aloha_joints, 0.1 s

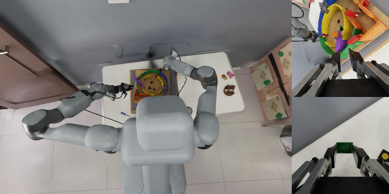R joints 10 70 -84 52 144 2 47, 696 -226 25, 45 -25 -85, -50 -87 -1, 34. L joints -16 -13 82 -115 12 -15 16, 398 136 198, 34 -66 -67, -54 44 -71, 17. Camera -43 50 1316, 31 -1 -95, -5 -100 0
[-0.288, -0.234, 1.425, -2.005, 0.203, -0.266, 0.286, 0.17, 0.170, 1.219, -1.459, 0.906, 2.507, 0.028, 0.820, 0.34]

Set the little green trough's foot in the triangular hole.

[-0.288, -0.234, 1.425, -2.005, 0.203, -0.266, 0.286, 0.19, 0.240, 1.129, -1.484, 1.068, 2.452, 0.010, 0.796, 0.00]
